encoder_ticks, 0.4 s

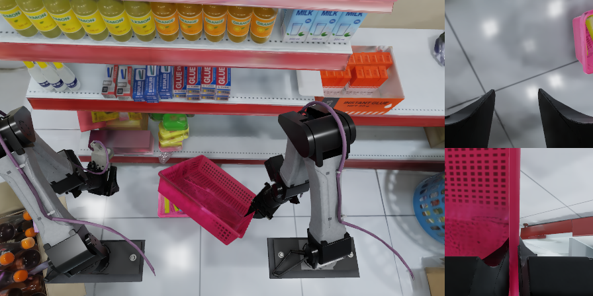R joints 17 138 26 21 -23 62, 124 -133 256, -13 37 -92, -73 -66 -16, 5. L joints 30 153 45 28 24 42, 237 351 174, 33 -29 -90, -27 -94 20, 48. Camera 9 -3 1184, 35 -5 -94, -2 -100 4
2237,3617,2341,2284,1783,2758,5,2391,3793,2556,2363,2326,2523,48

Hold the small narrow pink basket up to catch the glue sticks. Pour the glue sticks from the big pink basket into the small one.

2213,3537,2246,2437,1949,2921,0,2391,3793,2556,2363,2326,2523,49
